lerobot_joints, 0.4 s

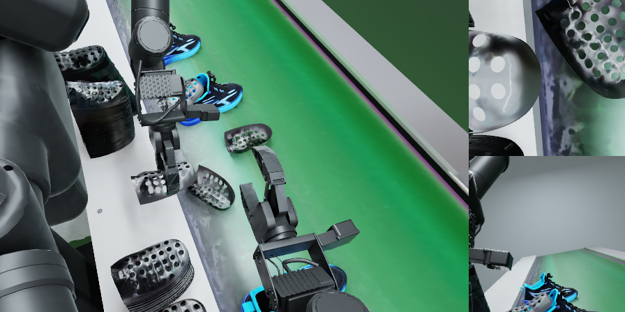R joints 99 -100 -69 -111 -147 45 33, 318 -100 288, 12 99 -2, -18 0 -98, 108. L joints 67 151 36 -143 175 -10 27, 169 24 114, -19 -34 -92, 3 -94 34, 87. Camera 153 -413 793, 23 54 -81, 92 -40 0
{"right_j1.pos": 98.5, "right_j2.pos": -99.6, "right_j3.pos": -69.5, "right_j4.pos": -111.0, "right_j5.pos": -147.4, "right_j6.pos": 44.8, "right_j7.pos": 32.7, "right_grip.pos": 100, "left_j1.pos": 66.7, "left_j2.pos": 150.5, "left_j3.pos": 36.1, "left_j4.pos": -142.6, "left_j5.pos": 175.1, "left_j6.pos": -9.6, "left_j7.pos": 26.6, "left_grip.pos": 80}

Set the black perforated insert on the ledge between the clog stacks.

{"right_j1.pos": 98.1, "right_j2.pos": -97.8, "right_j3.pos": -69.5, "right_j4.pos": -108.9, "right_j5.pos": -145.5, "right_j6.pos": 48.0, "right_j7.pos": 34.8, "right_grip.pos": 100, "left_j1.pos": 80.8, "left_j2.pos": 162.1, "left_j3.pos": 43.9, "left_j4.pos": -144.0, "left_j5.pos": 177.3, "left_j6.pos": -29.1, "left_j7.pos": 41.2, "left_grip.pos": 56}
